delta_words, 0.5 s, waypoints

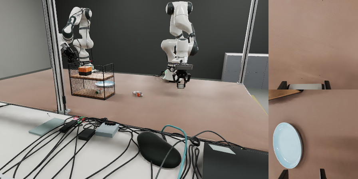R -555 269 1752, 60 76 -26, -70 65 30, 45. L 362 387 1357, 0 100 -9, -100 1 3, 52. Camera 468, 0 29 96, 100 0 0

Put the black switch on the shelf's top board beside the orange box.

R right 0 close 1 L left 190 up 39 away 63 tipaway 1 cw 5 tipright 1 close 40
